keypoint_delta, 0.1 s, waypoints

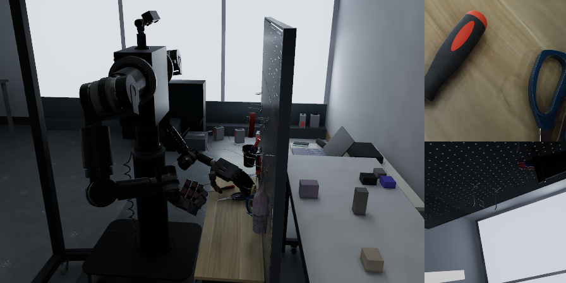R -56 835 1632, 87 29 40, -41 -3 91, 74, tips -29 90 162, -12 168 192, -16 191 168, -13 210 139. L 93 1033 1977, -5 72 -69, -96 -23 -16, 117, tips -34 -91 164, 54 -218 212, 51 -245 186, 46 -262 154. Camera 1075, 0 34 94, 100 0 0

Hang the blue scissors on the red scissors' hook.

R501499500500501501499501501t500500499i500500500m500500500r500500500 L513495499509550542519490502t499500500i500500500m500500500r501500500
